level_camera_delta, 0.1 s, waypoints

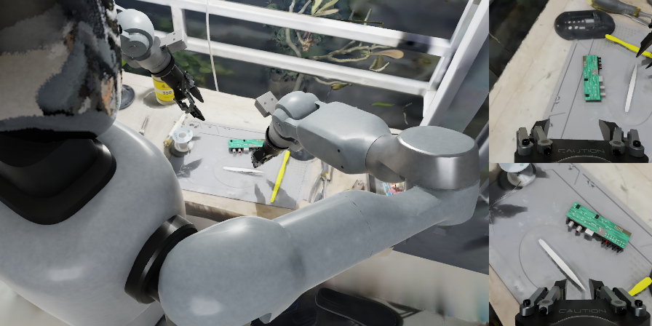R 49 927 685, -21 94 27, 81 1 59, 31. L -107 861 817, 46 88 4, 10 0 -100, 68. Camera 984, 1 80 59, 100 -1 0

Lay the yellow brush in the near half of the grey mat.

R512496494499525499501 L500500500500500500501
